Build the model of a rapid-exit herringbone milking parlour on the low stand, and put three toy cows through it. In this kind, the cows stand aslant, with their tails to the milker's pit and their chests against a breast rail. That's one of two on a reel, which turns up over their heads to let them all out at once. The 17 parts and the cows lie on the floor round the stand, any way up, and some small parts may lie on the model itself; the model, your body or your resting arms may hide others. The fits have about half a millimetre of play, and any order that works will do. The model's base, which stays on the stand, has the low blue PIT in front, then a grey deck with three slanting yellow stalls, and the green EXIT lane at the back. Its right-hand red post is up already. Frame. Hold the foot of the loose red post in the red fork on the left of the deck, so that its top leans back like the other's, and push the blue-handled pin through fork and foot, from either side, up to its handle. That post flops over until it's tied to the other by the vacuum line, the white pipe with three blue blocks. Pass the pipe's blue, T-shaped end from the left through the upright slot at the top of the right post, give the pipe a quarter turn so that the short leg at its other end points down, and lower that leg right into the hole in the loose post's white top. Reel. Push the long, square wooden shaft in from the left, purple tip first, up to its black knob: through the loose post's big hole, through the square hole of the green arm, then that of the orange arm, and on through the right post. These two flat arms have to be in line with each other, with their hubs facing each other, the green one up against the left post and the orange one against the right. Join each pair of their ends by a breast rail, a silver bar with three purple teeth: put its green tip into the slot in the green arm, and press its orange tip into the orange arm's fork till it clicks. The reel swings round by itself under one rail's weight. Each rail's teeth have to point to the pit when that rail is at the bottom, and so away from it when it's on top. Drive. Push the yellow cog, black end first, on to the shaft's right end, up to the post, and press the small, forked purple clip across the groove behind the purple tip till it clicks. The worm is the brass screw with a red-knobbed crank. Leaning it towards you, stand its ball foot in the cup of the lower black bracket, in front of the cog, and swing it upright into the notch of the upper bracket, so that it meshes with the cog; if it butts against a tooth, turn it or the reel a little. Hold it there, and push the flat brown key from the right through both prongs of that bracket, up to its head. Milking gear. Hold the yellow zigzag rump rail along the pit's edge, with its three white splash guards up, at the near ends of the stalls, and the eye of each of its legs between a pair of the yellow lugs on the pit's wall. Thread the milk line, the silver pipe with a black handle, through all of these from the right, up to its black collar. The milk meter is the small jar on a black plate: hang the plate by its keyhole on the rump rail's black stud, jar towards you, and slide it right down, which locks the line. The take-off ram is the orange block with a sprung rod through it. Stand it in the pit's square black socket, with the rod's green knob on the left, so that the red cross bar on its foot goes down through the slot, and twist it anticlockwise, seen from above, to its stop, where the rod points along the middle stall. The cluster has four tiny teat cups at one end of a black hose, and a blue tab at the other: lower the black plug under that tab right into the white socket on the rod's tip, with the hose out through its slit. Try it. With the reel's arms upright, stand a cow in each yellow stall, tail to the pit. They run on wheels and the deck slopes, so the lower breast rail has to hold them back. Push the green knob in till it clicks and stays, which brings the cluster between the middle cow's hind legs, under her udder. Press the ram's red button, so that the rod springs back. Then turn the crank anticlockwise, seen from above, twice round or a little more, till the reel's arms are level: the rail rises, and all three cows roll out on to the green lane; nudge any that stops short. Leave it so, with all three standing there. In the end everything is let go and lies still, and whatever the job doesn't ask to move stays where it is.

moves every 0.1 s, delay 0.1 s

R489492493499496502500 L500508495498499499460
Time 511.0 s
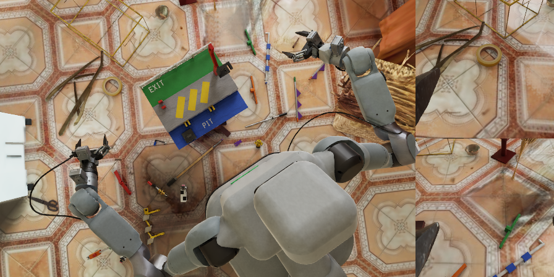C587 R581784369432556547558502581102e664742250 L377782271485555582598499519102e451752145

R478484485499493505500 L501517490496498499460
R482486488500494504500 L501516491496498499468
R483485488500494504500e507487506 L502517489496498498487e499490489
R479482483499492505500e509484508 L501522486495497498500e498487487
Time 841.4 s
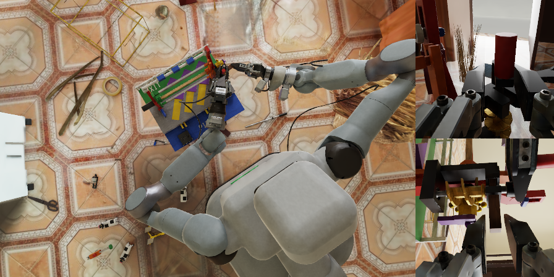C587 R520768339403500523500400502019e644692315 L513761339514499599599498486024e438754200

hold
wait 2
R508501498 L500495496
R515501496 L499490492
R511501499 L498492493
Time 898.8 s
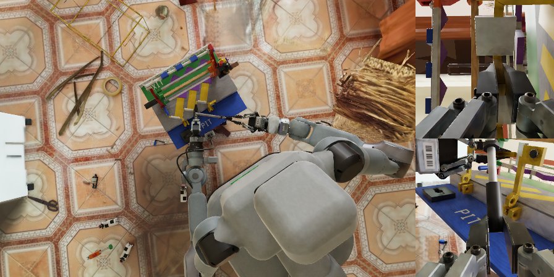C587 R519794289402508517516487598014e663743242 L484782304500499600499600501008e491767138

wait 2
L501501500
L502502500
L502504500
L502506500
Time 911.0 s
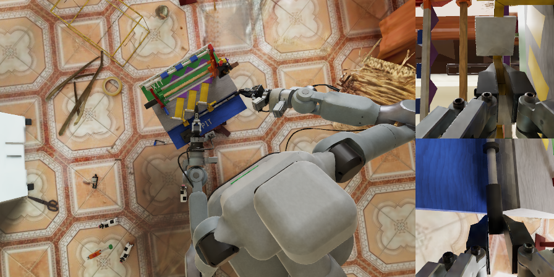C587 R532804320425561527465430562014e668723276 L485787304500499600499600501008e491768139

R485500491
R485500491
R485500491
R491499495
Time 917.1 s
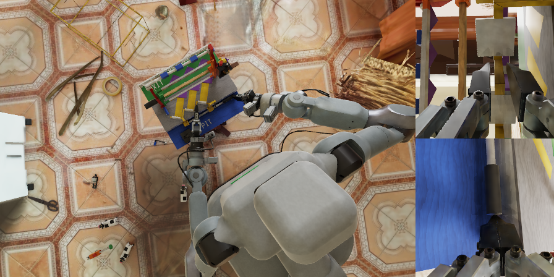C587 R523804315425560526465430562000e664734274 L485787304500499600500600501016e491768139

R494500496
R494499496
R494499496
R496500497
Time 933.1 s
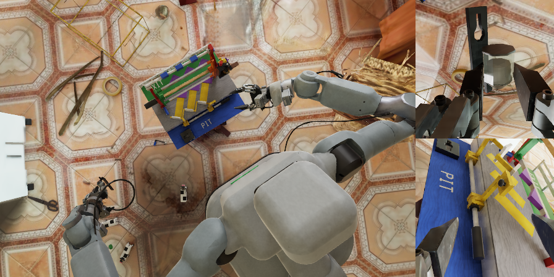C587 R522784306409540488466445576070e667721281 L387787221486591539412506453026e445672128

L530511501503490493490
L531512503503491493490
L531512503502491493490
L532510507503491493490
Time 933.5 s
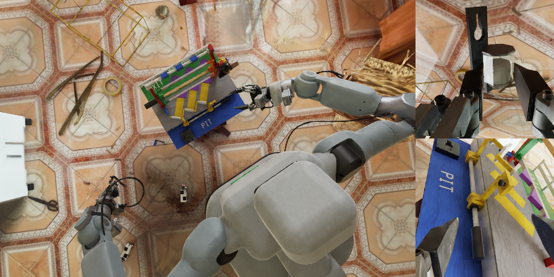C587 R522784306409540488466445576070e667721281 L398790222489590542420517442026e446668128

L532509506503492493490e500493503
L532507506503492492490e500492504
L534507507503491491490
L532506507504492491490
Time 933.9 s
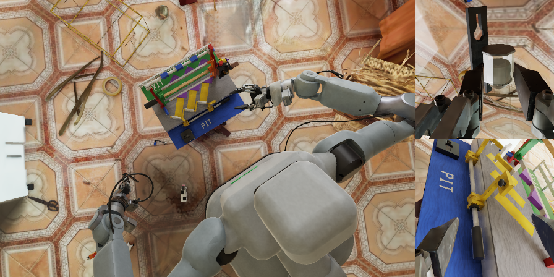C587 R522784306409540488466445576070e667721281 L411793225493589545432529433026e446666129

L532503508504493491490
L533500510504493490490
L531499511504494491490
L530498511503494491490
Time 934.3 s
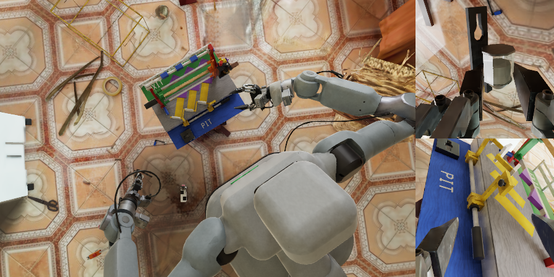C587 R522784306409540488466445576070e667721281 L423794229500587549443540429026e447666129

L532496513504493490490
L531495514505494490490
L531493514504495490490
L531491516505495490490
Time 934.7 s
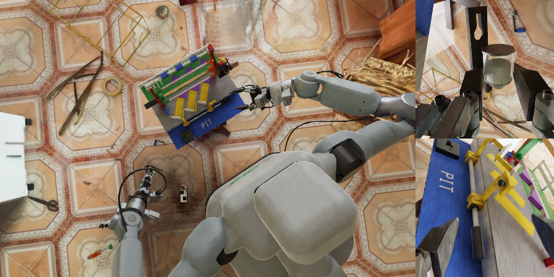C587 R522784306409540488466445576070e667721281 L437793234508583555458553426026e447666129

L531491516505496490490e497498503
L531490516505496489490e497498504
L531488517505496489490
L530488516505496490490
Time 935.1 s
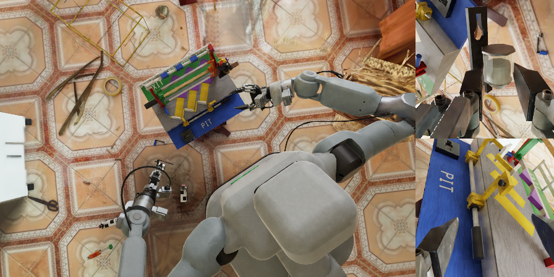C587 R522784306409540488466445576070e667721281 L449788241516577562473564428026e446666129

L529487516505497490490
L530485518505497489490
L529485518505497490490
L528485518505497490490
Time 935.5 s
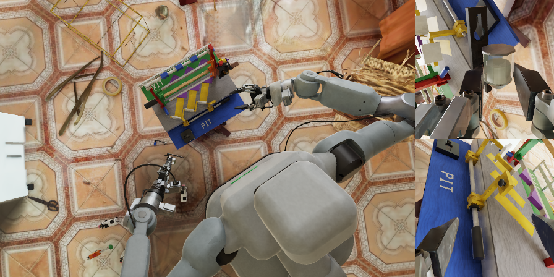C587 R522784306409540488466445576070e667721281 L460782247523569568487572431026e445667129

L529485519505496488490
L527486518505497489490
L527487518504497488490
L528488520504496487490
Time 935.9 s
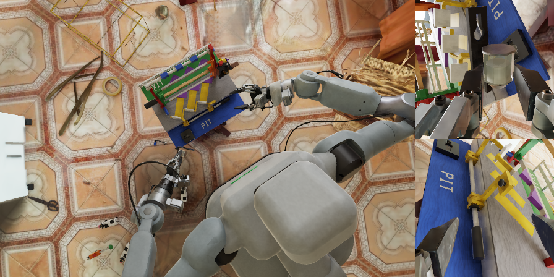C587 R522784306409540488466445576070e667721281 L472777255530560574503577436026e443671130

L523490517503497489490
L524492517503496487490
L526493521503495485490
L520496513502497490490
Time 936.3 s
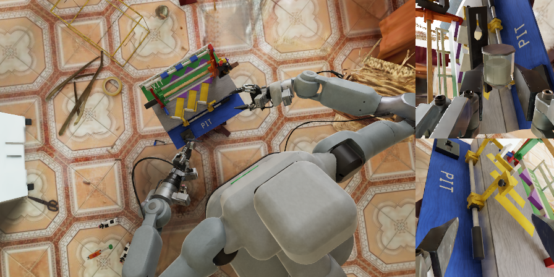C587 R522784306409540488466445576070e667721281 L481772263536550579521578441026e438678132

L518498513501497489490
L522500519501495484490
L524502521502494482490
L522504519501494482490
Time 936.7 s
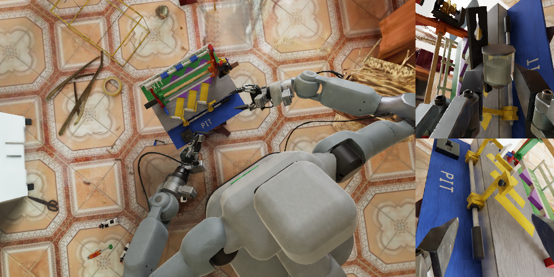C587 R522784306409540488466445576070e667721281 L490771270540540583540573445026e433690137

L520507519500494482490
L518509519500494482490
L516512518500494482490
L515513517500494482490
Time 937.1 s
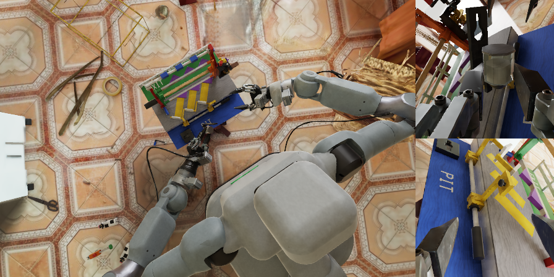C587 R522784306409540488466445576070e667721281 L498773278541528587563560451026e428706144

L514514517499494482490
L513515517499494483490e505542512
L512517516500494483490e509543511
L510518516500493482490
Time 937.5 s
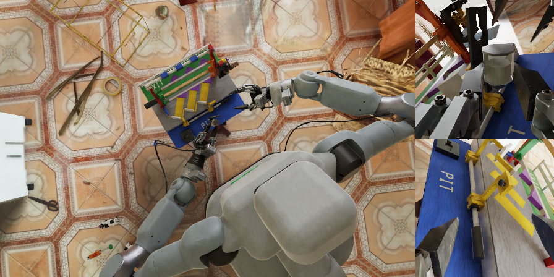C587 R522784306409540488466445576070e667721281 L504778285540517590581541457026e429722151

L508520516499493483490
L508520515499493483490
L505514509499496490490
L504513506499497492490
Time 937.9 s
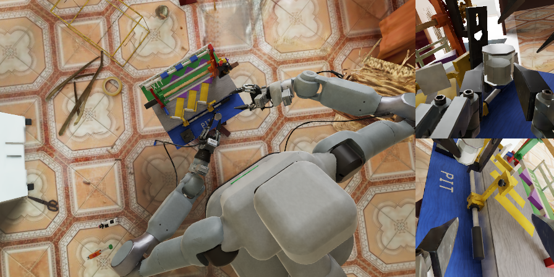C587 R522784306409540488466445576070e667721281 L508784292534509594592520465026e433737156

L503511508500496490490
L505513507500496491490
L503511506499496493490
L502509505499497494490
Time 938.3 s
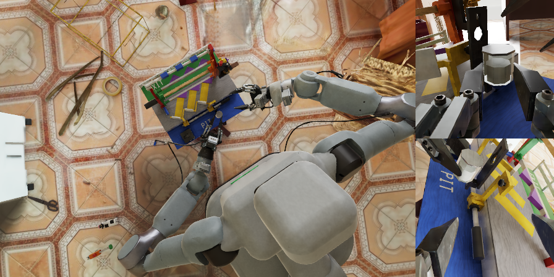C587 R522784306409540488466445576070e667721281 L509788295530505595595508470026e436744158

L502507504500498495490
L502508504500498495490
L502508504500498495490
L502508504500498495490
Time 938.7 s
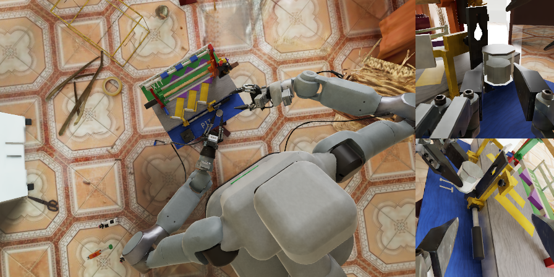C587 R522784306409540488466445576070e667721281 L510790297527502596596501473026e438748160

L502506502499498497490
L501503500
hold
hold
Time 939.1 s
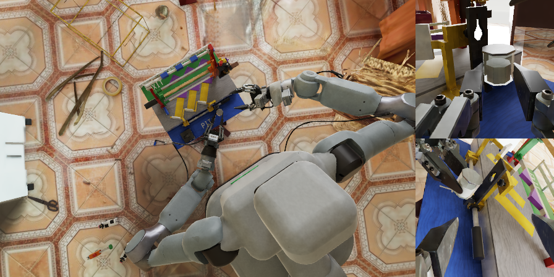C587 R522784306409540488466445576070e667721281 L510792297525502597597498475026e440750161

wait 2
L499502502499501501490
L498502505499502502490
L496501506500502503490
L495501503
L496501501
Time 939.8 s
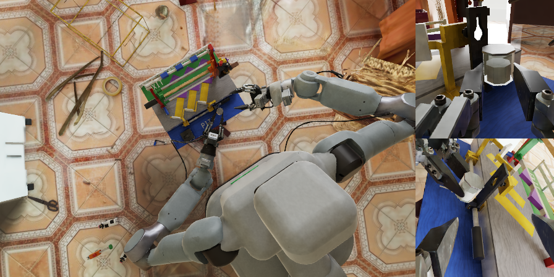C587 R522784306409540488466445576070e667721281 L510792299527504596596499473026e439749161

L498501501
hold
hold
hold
hold
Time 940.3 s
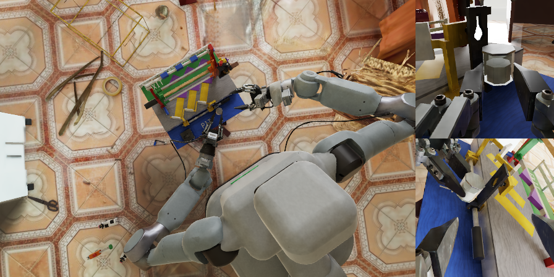C587 R522784306409540488466445576070e667721281 L509793299527504596596500473026e439749161

hold
hold
L500499500
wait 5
L499500500
L499499500
hold
hold
hold
hold
L499500500499499500490
L499501501
L499500502
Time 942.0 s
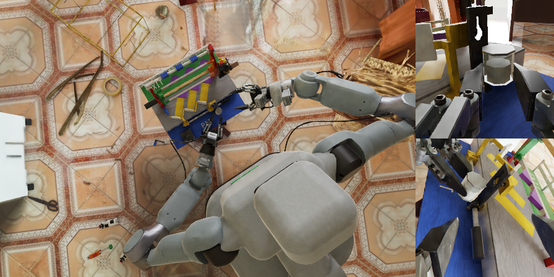C587 R522784306409540488466445576070e667721281 L509792299527504596596500473026e439749161

L498500503
L498500505
L498500505
L498501505
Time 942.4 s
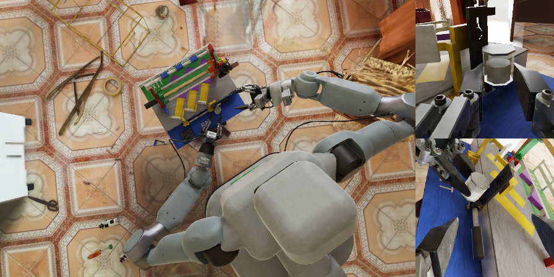C587 R522784306409540488466445576070e667721281 L508792300527505596596500473026e438749162

L498501505
L499501503
hold
hold
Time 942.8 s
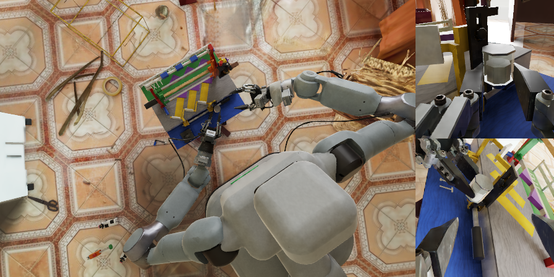C587 R522784306409540488466445576070e667721281 L508792301526505596596500473026e438749162

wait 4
L500503499498500499490
L501506499496500498490
L500504499
L499505499
L499507499
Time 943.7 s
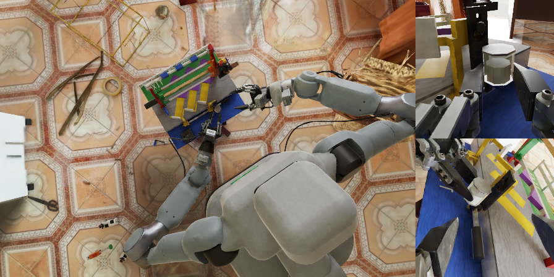C587 R522784306409540488466445576070e667721281 L508794301527507596596497474026e438749163

L500509499
L500505499
L500503499
hold
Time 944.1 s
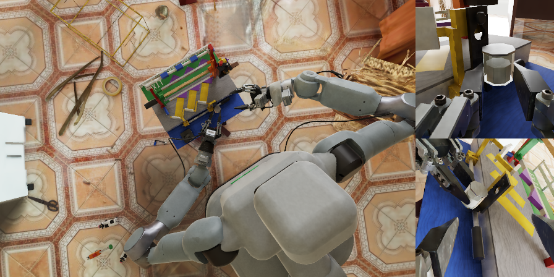C587 R522784306409540488466445576070e667721281 L508796301527507596596497473026e439750163

hold
L500501499500500500514
L500501499500500500509
L500501500500500500507
hold
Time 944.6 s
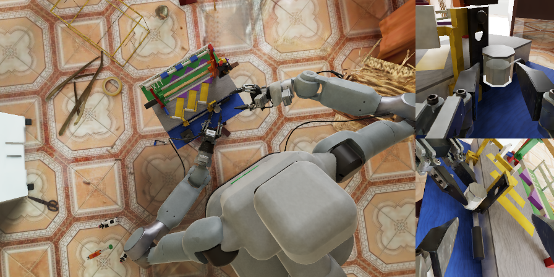C587 R522784306409540488466445576070e667721281 L508796301527507596596497474034e439750163

hold
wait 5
L496498485500500500536
L492497471500500500536
L493500474499500500526
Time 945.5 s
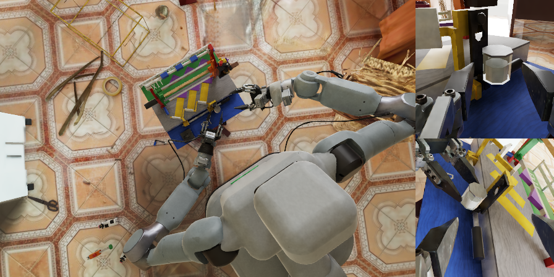C587 R522784306409540488466445576070e667721281 L507795297527507596596497473053e438748161

L490499477498495499509
L483498473496491498500
L486501474496492498500
L485500476496490497500e504489479
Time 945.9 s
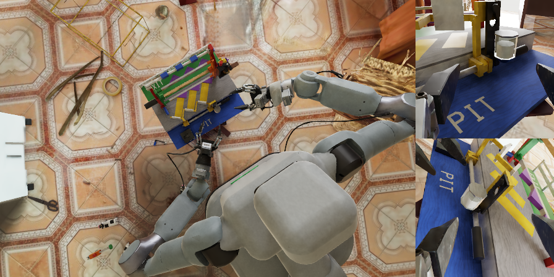C587 R522784306409540488466445576070e667721281 L502796288520510598598496480070e437742154

L481502473495487496500e506488477
L484501476496490497500
L484501477496490497500
L478502475495487497500
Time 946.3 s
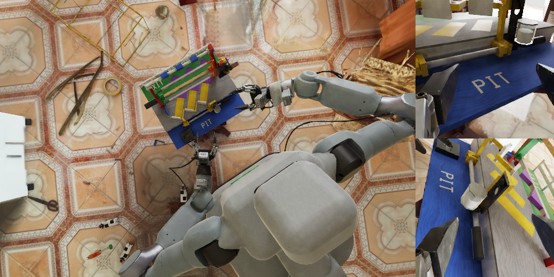C587 R522784306409540488466445576070e667721281 L494797277503516599600490498070e438737146

L484502477495490497500
L484502477496490497500
L479504473495488496500
L483505475495490496500
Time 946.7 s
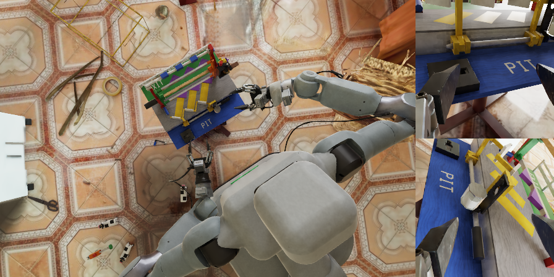C587 R522784306409540488466445576070e667721281 L485798267487522597598486516070e439733142

L483504476496489497500e505492487
L480505473496488496500e506492486
L481506475496489496500
L480507475495489497500
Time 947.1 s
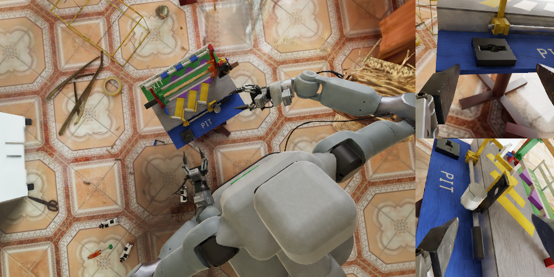C587 R522784306409540488466445576070e667721281 L477801256473529592593482533070e440729137

L480507474495489496500
L480507474496489496500
L480508474497489497500
L479510473496490496500
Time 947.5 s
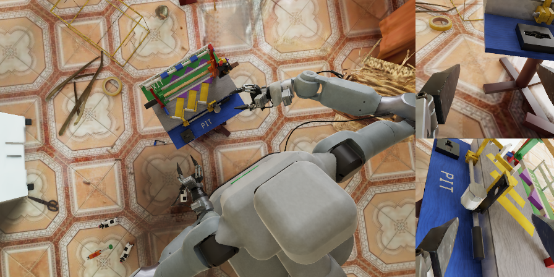C587 R522784306409540488466445576070e667721281 L469804245460537584585480549070e440726135

L479511473496490496500e502488492
L479510475497490497500e504490491
L480513473497490496500
L479514474497491496500
